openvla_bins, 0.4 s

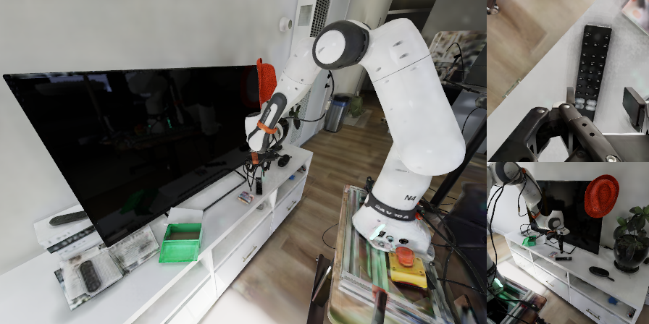R 84 74 990, 9 84 53, -99 11 0, 53. Camera 678, 3 -85 -53

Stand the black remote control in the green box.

135 122 135 120 132 143 175
